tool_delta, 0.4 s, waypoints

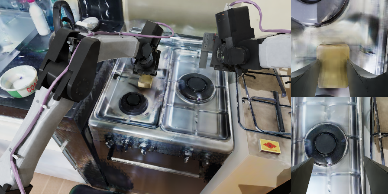R 232 442 504, 17 59 79, 98 -1 -20, 86. L -1 587 609, 11 81 57, 98 1 -20, 43. Camera 548, -1 77 64, 100 1 0

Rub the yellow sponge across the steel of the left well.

R500500500500500500501 L478582502487495499487
